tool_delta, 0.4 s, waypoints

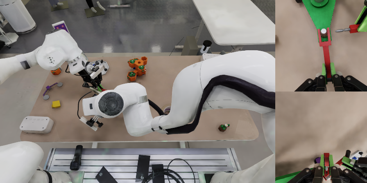R -185 641 358, -31 83 46, -76 -50 40, 12. L -223 659 470, 39 89 -22, -48 -1 -88, 12. Camera 721, -2 83 56, 100 2 0

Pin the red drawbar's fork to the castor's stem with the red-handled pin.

R492499504497500502488 L500500499501501501488
